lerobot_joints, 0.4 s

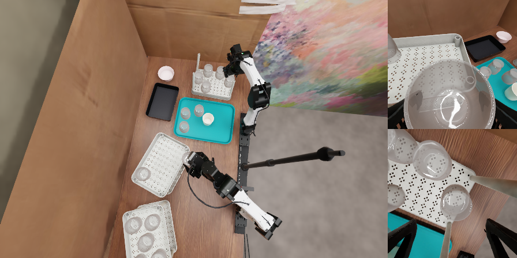R joints -68 102 92 -71 -2 1, 142 -596 181, 9 -18 -98, -93 -37 -1, 82. L joints -36 79 84 -38 -5 -4, 344 19 357, 72 -43 -54, -50 -86 1, 70. Camera 314 125 1310, 3 -27 -96, -99 -11 0
{"right_j1.pos": -68.2, "right_j2.pos": 101.7, "right_j3.pos": 92.1, "right_j4.pos": -71.3, "right_j5.pos": -1.7, "right_j6.pos": 0.8, "right_grip.pos": 91, "left_j1.pos": -36.3, "left_j2.pos": 78.8, "left_j3.pos": 84.4, "left_j4.pos": -38.3, "left_j5.pos": -5.2, "left_j6.pos": -3.6, "left_grip.pos": 78}

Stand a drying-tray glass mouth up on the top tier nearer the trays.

{"right_j1.pos": -68.5, "right_j2.pos": 103.0, "right_j3.pos": 91.4, "right_j4.pos": -72.0, "right_j5.pos": -1.4, "right_j6.pos": 0.5, "right_grip.pos": 91, "left_j1.pos": -36.1, "left_j2.pos": 79.0, "left_j3.pos": 86.0, "left_j4.pos": -38.2, "left_j5.pos": -5.8, "left_j6.pos": -3.2, "left_grip.pos": 57}
